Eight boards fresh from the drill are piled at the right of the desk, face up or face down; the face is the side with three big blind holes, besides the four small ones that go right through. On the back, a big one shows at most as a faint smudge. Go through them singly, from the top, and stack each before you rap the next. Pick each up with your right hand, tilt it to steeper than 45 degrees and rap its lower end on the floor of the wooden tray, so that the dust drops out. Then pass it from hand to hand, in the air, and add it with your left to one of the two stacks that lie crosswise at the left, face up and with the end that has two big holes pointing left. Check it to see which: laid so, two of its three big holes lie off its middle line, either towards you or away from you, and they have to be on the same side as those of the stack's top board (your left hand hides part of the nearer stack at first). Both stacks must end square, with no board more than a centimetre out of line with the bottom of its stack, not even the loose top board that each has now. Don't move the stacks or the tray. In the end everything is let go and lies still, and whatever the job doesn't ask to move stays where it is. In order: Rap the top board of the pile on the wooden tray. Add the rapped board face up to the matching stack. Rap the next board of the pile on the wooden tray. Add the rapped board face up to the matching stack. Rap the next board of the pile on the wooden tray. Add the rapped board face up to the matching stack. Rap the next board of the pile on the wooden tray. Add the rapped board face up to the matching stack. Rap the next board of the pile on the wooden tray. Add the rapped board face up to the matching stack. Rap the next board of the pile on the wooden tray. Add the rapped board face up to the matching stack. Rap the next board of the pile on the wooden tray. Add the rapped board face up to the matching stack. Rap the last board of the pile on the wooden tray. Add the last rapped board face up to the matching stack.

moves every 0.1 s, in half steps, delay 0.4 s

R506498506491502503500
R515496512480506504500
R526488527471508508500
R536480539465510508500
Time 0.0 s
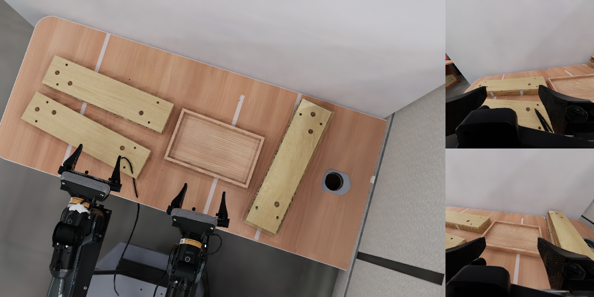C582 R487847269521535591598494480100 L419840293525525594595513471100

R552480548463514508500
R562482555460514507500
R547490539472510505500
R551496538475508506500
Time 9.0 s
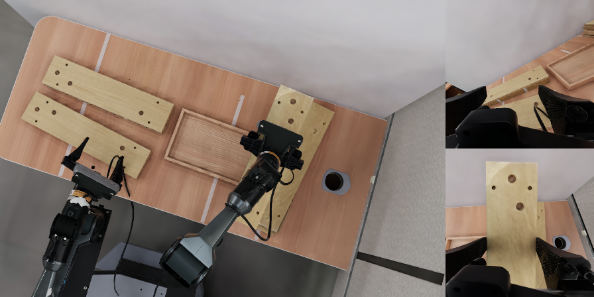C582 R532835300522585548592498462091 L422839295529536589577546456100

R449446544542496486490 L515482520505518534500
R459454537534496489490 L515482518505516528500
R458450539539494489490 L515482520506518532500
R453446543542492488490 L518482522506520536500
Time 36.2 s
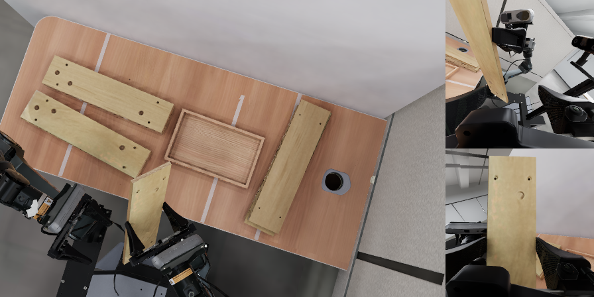C582 R454790252445502584575545548091 L430799233579530447468446422099

R477460482502478520490 L518480498492504488500
R480462485502480518490 L516484499492504490500
R482466489502484518490 L514488498492502490500
R483468493501486516490 L511490496493502492500
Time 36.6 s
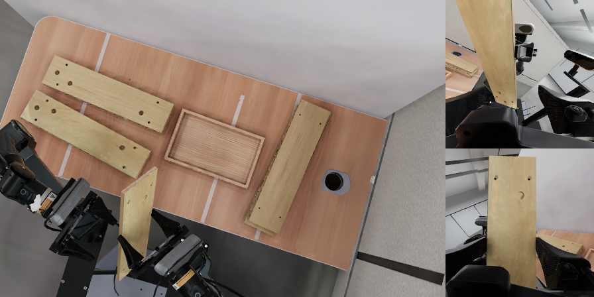C582 R450787246432498573562551560091 L433794234580522444464443426099

R484470495502486514490 L511492494495502491500
R484474495500486513490 L511492494495502491500
R482476497500488513490 L509492495495502491500
R488478502501494510490 L507492496496502493500
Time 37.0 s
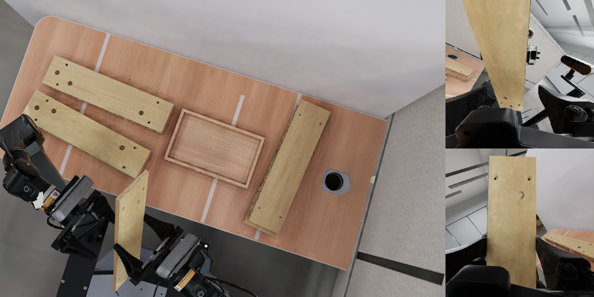C582 R447784243424493565551555566091 L435792235580518442461441429099

R491482505503498508490 L506494494496502495500
R492486507 L506494494
R492486507 L504494494
R492488507 L504494494
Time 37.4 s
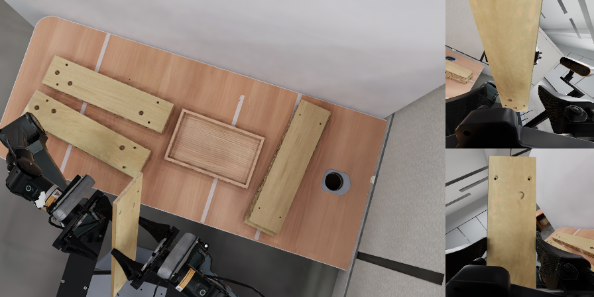C582 R446782241420489559544558569091 L436792235580515441459441430099

R492488507 L503496495
R494490506 L503498497
R496494506
R497500503
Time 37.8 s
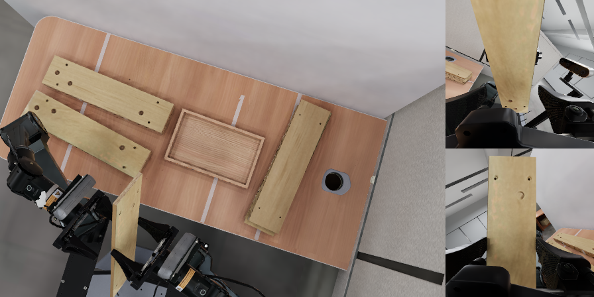C582 R446781241420488559543558569091 L436792235580514441459441431099

hold
hold
hold
hold
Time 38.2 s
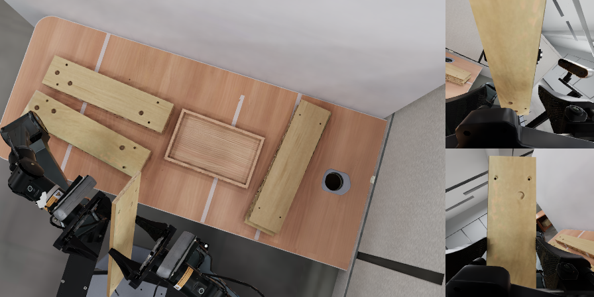C582 R445779241420486559541558570091 L436791235580512441458441431099

hold
L505498496
L508498493503498501500
L510498492
L514498491
L516498491
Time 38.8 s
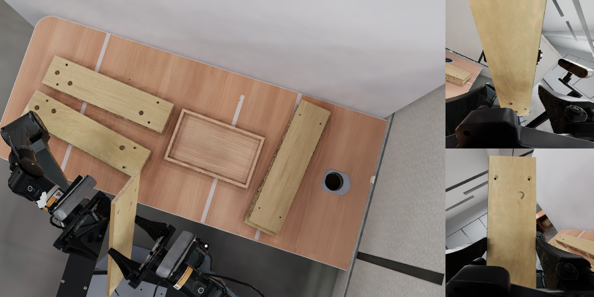C582 R445779241420486558541558570091 L436791235580512441458441431099

L514500491
L516500491
L516500491
L514500491
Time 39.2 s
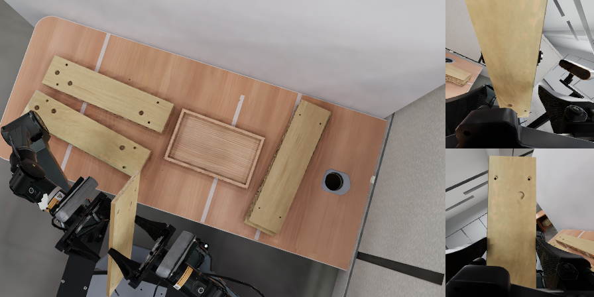C582 R445779241420486558541558570091 L438790234580513441458441431099

L514500491
L516500491
L514500491
L511502494
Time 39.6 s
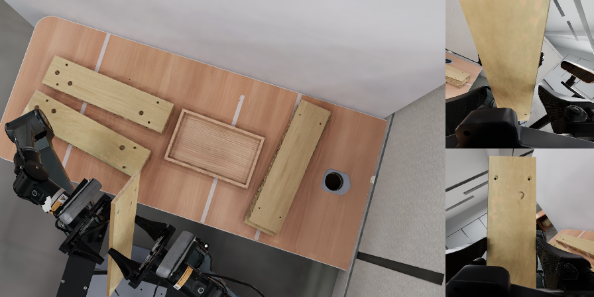C582 R445779241420486558541558570091 L440790233580513441458441431099

L505502496
L503502497
L503502497
L503504497
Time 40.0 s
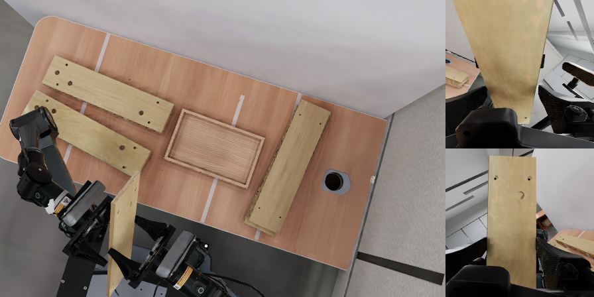C582 R445779241420486558541558570091 L442790232580512441458441431099

hold
hold
hold
hold
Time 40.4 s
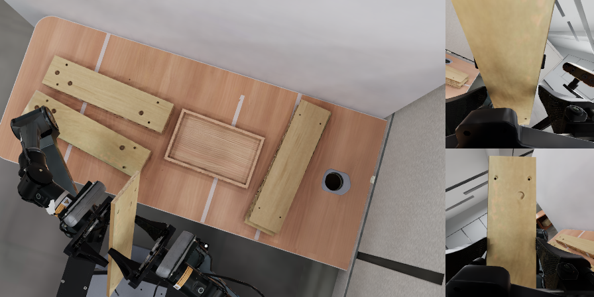C582 R445779241420486558541558570091 L442790232580513441459441431099

L500500500500500500460
L500500500500500500460
L500498500500500500460
L500498500500500500460
R500500500500500500514 L500498500500500500460
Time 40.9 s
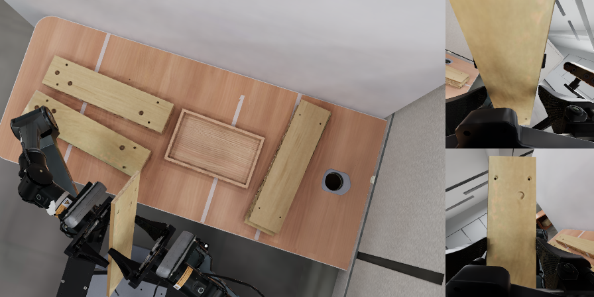C582 R445779241420486558541558570091 L443790231580513442459441430095

R500500500500500500509
R504500499500500500508
R508502497 L498496501
R516502492 L498494501
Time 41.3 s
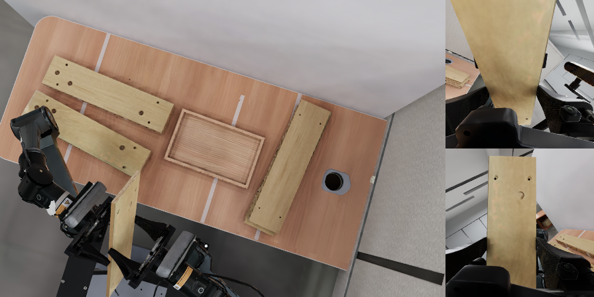C582 R444779241420486558541559570091 L443790231580513442459441430091

R527500487 L498496501
R536486494498510494500 L491526499504496507490
R540474506496522489500 L486556496512492517490
R530480509496520489500 L488552496511492515490
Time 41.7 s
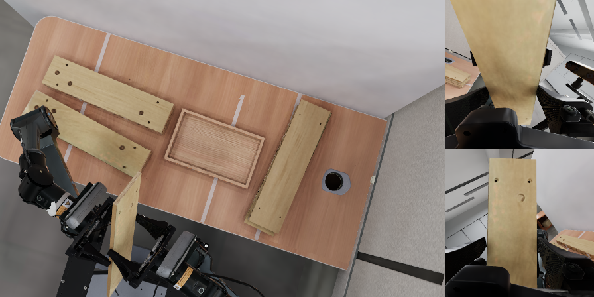C582 R445779242420485559541559570098 L443791231580514442460441430091

R523480518494524487500 L487560492514492516490
R520480523493526485500 L487570492515492518490
R523472526493530485500 L486580490518490522490
R521470527492532484500 L491586486518492523490
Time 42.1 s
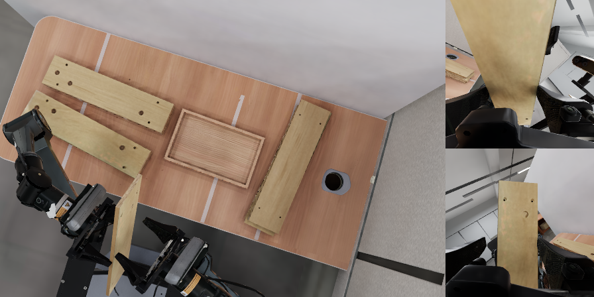C582 R451774240424484563545557569098 L442796231581521445465442427091

R520472529491534484500 L495586485519492525490
R518476528491532484500 L498582486516492524490
R514486531486532484500 L510580486520494527490
R512494536482534483500 L523578486521496531490
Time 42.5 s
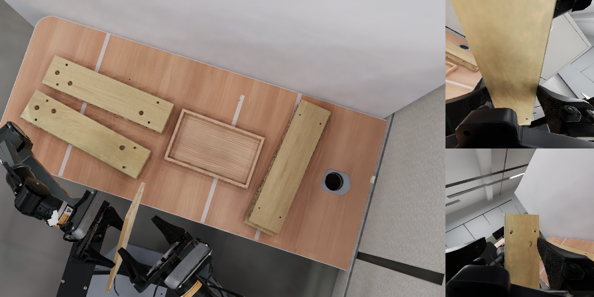C582 R455767243433488574557556560098 L440808230581534452476445420091

R506504530483526487500 L522558489516498524490
R506520538479528486500 L534548495517500526490
R507532548476530485500 L546542499520500527490
R515550558472532484500 L554536518523500530490
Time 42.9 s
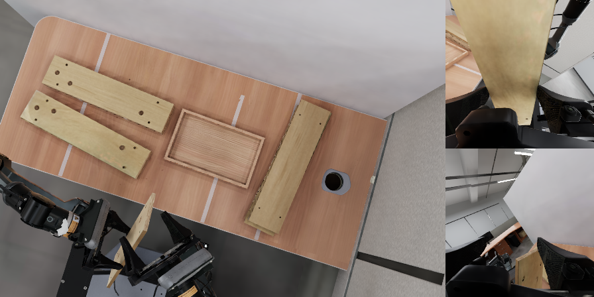C582 R459761247449494586572553546098 L441823228576552462489452413091

R519564563468530485500 L553522533522500529490
R514560548473522488500 L540504527516502518490
R516568549472516490500 L526504535516500516490
R519574551470512491500 L518506553516494518490
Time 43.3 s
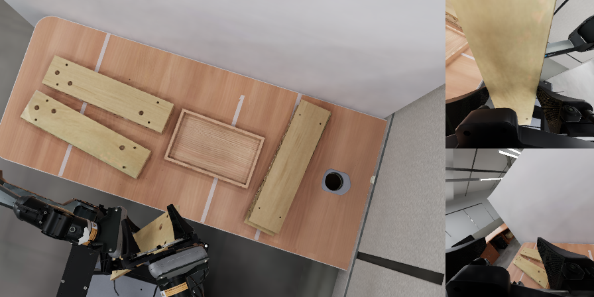C582 R461762254466505594582550527098 L446834228565571473500464407091

R523578558468514492500 L515510565519492519490
R530582558467512490500 L506510570519492519490
R529584556467508490500 L498512577521492518490
R527584556468506492500 L493512580521492518490
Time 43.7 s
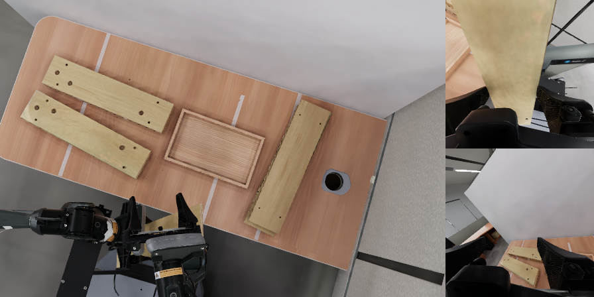C582 R464769263480518596588547509098 L453838234554582481505475403091

R525562542475506494500 L492506559515496514490
R528560539477506493500 L486506559515494514490
R534562539475506494500 L478506568516494516490
R535574543470504493500 L472510581519492519490
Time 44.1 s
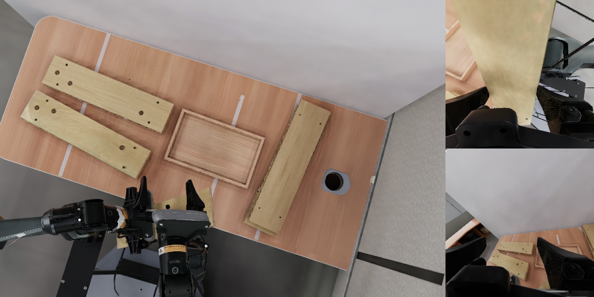C582 R469780272488534593590543496098 L454841246545589494512486402091

R523564532473502496500 L476506563515494514490
R528566527473502496500 L471506558513494515490
R539568527473506496500 L463508561514494516490
R550576530470506493500 L454510570515492520490
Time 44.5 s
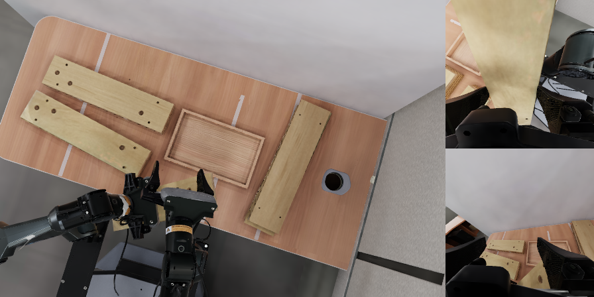C582 R474789279495544590592538486098 L452844257537593504517497402091

R535562522476504497500 L461506555511494515490
R538558519476504497500 L454508547510496518490
R544560519476504497500 L446512545509496520490
R554568522472504499500 L434516549510498524490
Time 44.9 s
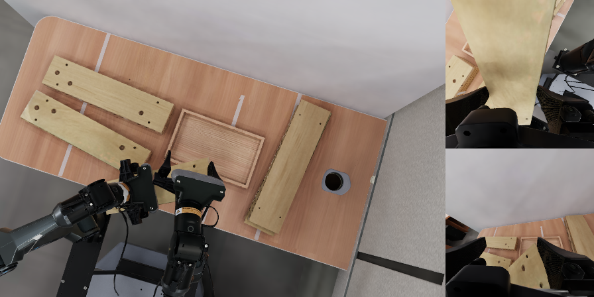C582 R480798285500555583592533479099 L447846268529595512521506402091

R539554517478502499500 L445514537506498519490
R540554514479502501500 L445516531503502522490
R546556512477502499500 L442516530501504523490
R558562515475502500500 L433518533500506525490
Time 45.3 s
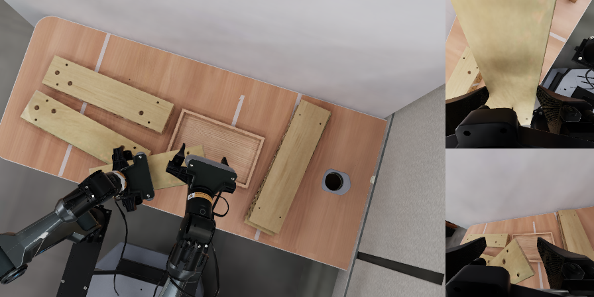C582 R488807289504565576592527472099 L440848277519596519522515404091

R544548511481502500500 L445514525499504522490
R545546508481500500500 L449512523499508522490
R551548506480500498500 L447514526497512522490
R561556507477500499500 L441514532496514525490
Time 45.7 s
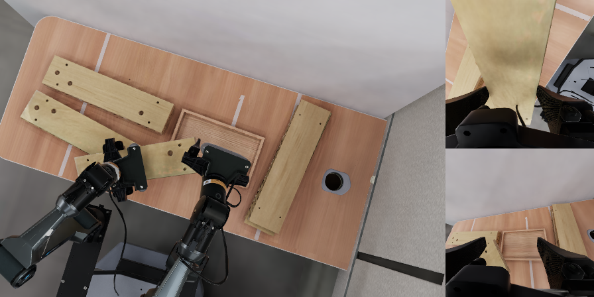C582 R496816292506574567592523467099 L432851284508597522519520404091

R547544503483500499500 L456510525497512518490
R549544503482500497500 L456508527497514516490
R553546501480500498500 L456508532495516516490
R564556502478500499500 L449510538494520519490
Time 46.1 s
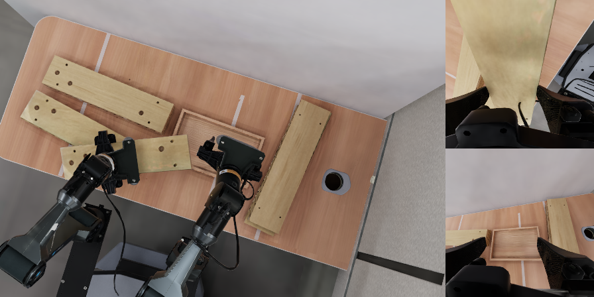C582 R505824294506581559591519464099 L423853288497598521512521403091

R548544499483500499500 L461504530497516516490
R550544498483500499500 L459504530496518514490
R554546499482498497500 L456504532494520515490
R565556498480498498500 L449508538492522515490
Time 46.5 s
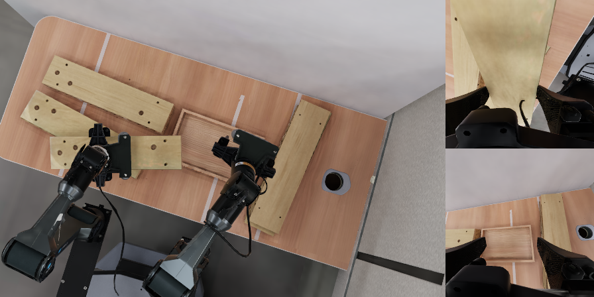C582 R514832296507586551591515462099 L416856293490598518501519402091

R547544495485498499500 L461504528496518512490
R546544493485500499500 L463504527496518512490
R553546493485500499500 L461506528494518513490
R563556494482500497500 L456510532492522513490
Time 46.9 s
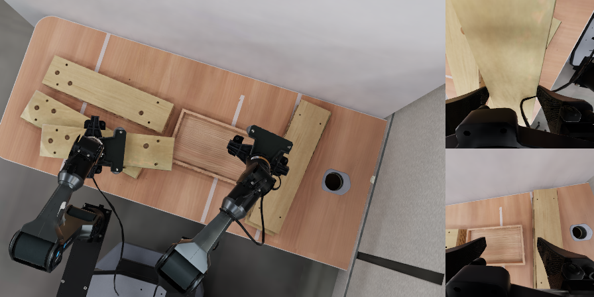C582 R523840296508590543591511460099 L409858298484597516489515402091

R548544493485498499500 L463506523493518511490
R546544491485498499500 L465506520492518509490
R543542490487498500500 L466508520492516509490
R545544489487500500500 L466510520492516509490
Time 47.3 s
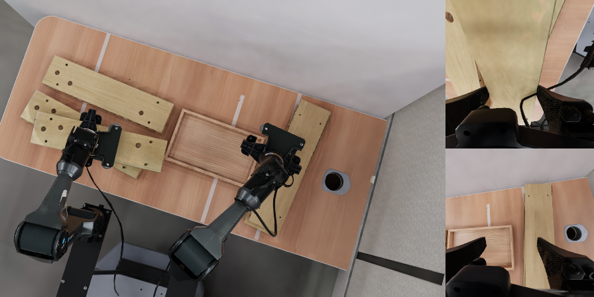C582 R532848296509593536591507460099 L403860302479597515478510403091

R539540489489500499500 L470508516494514508490
R525524492491500499500 L478502511496508506490
R519518494494498500500 L484500508497506503490
R516516492494498500500 L484500508497506503490
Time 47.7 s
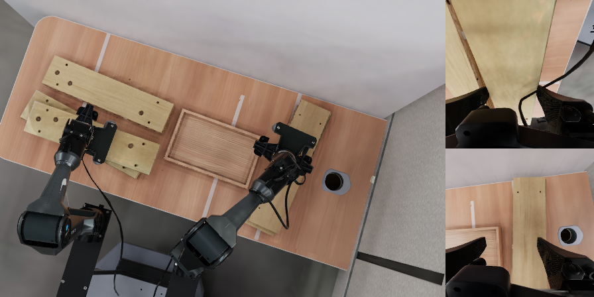C582 R540855296509595530591504460099 L397863306477596513467505406091

R516518492494500500500 L485500505497506503490
R514518491494500500500 L485500505497506503490
R512516492494500500500 L487500504497504503490
R510514492494500502500 L487498504497504503490
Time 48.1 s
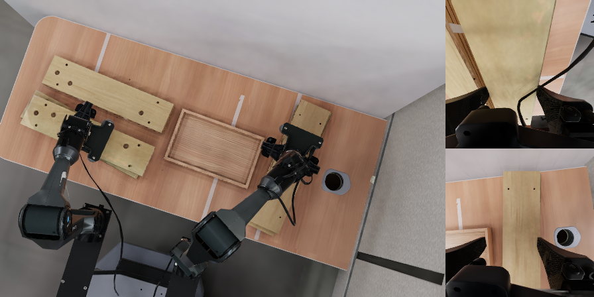C582 R545860295510596527591502460099 L395864308475596512461502408091

R510512492494500502500 L487498504
R510512492 L486498502497502503490
R506508492 L490498501
R500504494 L491496499
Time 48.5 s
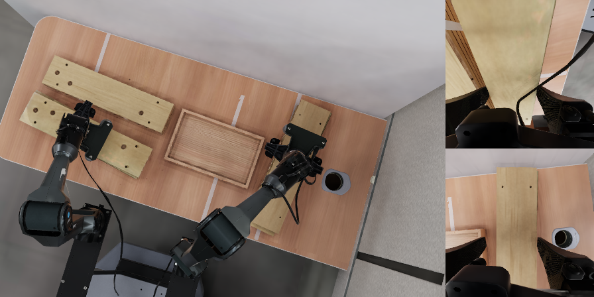C582 R548863295511596525591500460099 L393866309475596512458500409091

R498502494 L493494498
R498500494 L493494498
R498500494 L493494498
R496502495 L493494498
